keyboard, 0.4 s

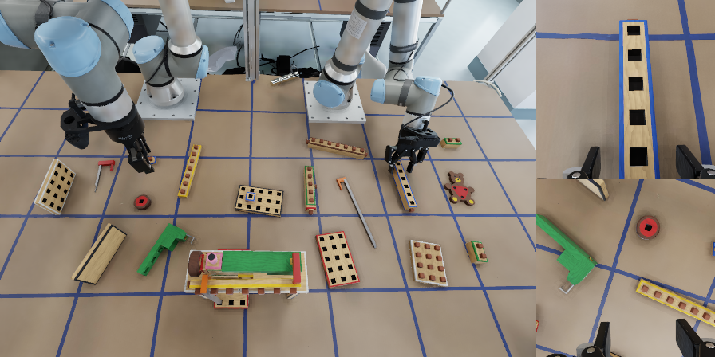R -281 536 354, 0 100 0, -36 0 93, 59. L 521 769 487, 2 87 -50, -100 0 -5, 66. Camera 809, 4 87 50, 100 -4 0

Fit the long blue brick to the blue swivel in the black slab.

L> f1 s1 x4
